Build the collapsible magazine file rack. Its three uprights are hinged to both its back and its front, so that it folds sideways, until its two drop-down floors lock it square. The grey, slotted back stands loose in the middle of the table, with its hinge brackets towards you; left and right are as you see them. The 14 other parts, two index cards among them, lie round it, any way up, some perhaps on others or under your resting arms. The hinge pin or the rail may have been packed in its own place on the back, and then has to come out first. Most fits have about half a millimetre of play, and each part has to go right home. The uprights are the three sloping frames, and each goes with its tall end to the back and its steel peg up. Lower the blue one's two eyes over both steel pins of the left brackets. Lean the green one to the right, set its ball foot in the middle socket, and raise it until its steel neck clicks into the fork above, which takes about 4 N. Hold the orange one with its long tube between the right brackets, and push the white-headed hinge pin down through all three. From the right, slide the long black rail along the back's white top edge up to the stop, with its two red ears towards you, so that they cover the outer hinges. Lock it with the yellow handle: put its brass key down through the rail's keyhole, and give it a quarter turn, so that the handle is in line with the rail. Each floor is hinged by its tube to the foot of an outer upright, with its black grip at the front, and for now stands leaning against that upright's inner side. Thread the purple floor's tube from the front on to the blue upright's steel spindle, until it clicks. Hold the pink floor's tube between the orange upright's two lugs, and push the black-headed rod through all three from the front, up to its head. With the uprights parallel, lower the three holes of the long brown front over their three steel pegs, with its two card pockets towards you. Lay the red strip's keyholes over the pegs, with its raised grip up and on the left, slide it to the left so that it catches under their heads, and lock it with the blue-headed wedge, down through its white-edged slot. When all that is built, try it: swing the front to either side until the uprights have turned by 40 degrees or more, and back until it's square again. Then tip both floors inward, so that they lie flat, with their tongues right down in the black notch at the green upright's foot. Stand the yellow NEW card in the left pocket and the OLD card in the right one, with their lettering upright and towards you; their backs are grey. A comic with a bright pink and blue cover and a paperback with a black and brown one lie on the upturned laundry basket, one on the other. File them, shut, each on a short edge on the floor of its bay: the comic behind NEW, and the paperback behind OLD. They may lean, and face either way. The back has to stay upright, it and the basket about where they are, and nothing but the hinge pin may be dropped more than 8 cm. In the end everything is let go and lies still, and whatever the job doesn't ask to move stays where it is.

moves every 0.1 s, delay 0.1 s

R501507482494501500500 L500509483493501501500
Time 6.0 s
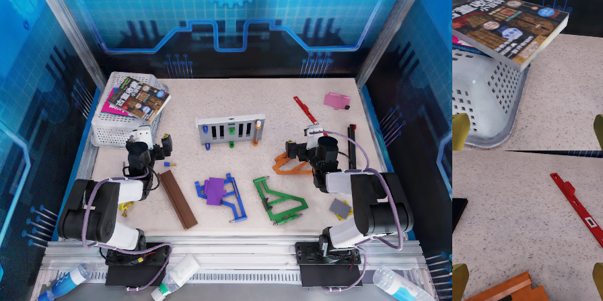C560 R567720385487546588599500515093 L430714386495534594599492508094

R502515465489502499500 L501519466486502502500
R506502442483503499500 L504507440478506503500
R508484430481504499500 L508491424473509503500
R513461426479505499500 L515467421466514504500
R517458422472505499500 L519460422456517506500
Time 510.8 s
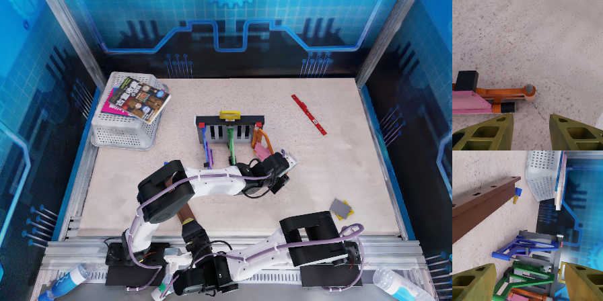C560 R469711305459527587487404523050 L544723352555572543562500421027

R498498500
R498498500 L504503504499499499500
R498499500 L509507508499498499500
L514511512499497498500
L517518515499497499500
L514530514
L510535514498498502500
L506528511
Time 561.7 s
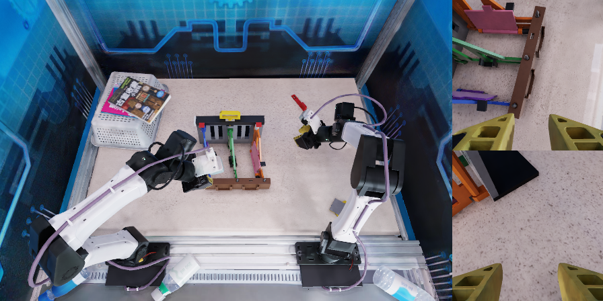C560 R567723399439567543563507577040 L482695338555581522525509404025

R551504588500537495500
R548504586502535495500
R536505574503527496500
R525506562504520497500
R512508544504512499500
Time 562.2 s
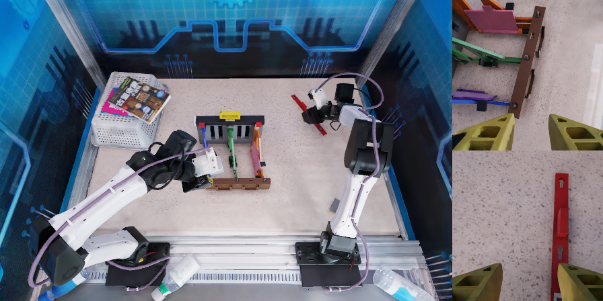C560 R581729428463572559586503550040 L482695338555581522525509404025

R503509532504507500500
R498503521504503501500
R497496517505502501500
R500490515505502500500
R502488515506502500500
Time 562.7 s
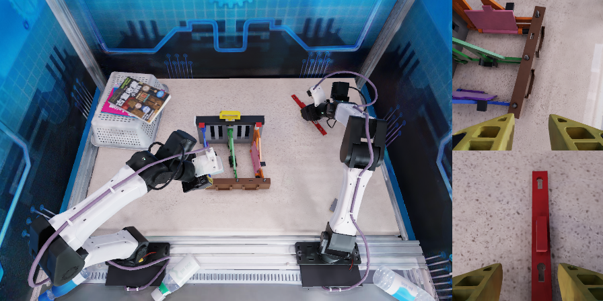C560 R581734432466573560588504547040 L482695338555581522525509404025

R502489515506502500500
R501490514505502500500
R501490514505502500500
R501491514505501500500
R501491513505501500500
R501492512505501500500
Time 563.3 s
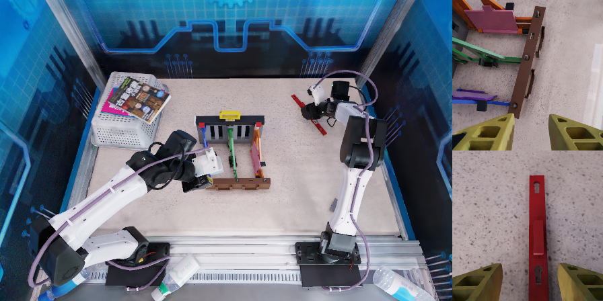C560 R581733433466572560589503546040 L482695338555581522525509404025

R501493512505501500500
R500493511505501500500
R501493512505501500500
R500493512505501500500
R501493511505501500500
R501493511505501500500
R501493511505501500500
R501493511504501500500
R500493511504501500500
R500494510504501500500
R500495510504501500500
R500495509504501500500
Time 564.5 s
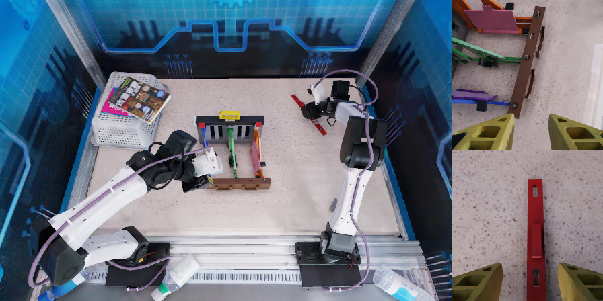C560 R582732433466571561589502546040 L482695338555581522525509404025

R500496509503501500500
R500496508503501500500
R500496508
R500495509503501501500
R501495510503502501500
R501495510504502501500
R501494510504501500500
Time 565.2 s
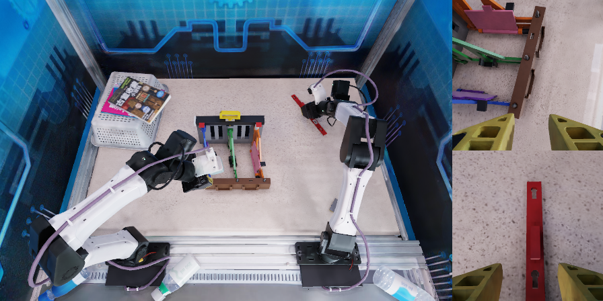C560 R582732434466571562589502546040 L482695338555581522525509404025

R500495509503501500500
R500497506
R500497506
R500497506
R500497506
R500497506
R500497506
R500498505
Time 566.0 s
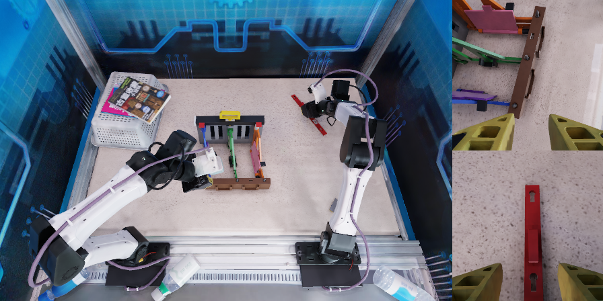C560 R582731435467570563589501545040 L482695338555581522525509404025

R500499504
R501499503
R501498503
R501498503
R500499503
R500498503
R500499503
R501499503
R501499503
R501498503
R501498503
R501498503
R501498503
R501498503
R501498502
hold
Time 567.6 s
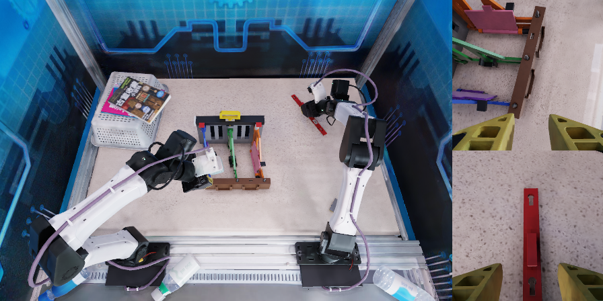C560 R582731435467570564589501545040 L482695338555581522525509404025

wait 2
R498504505
R496509510500500498500
R494514514
R492517514
R493516512
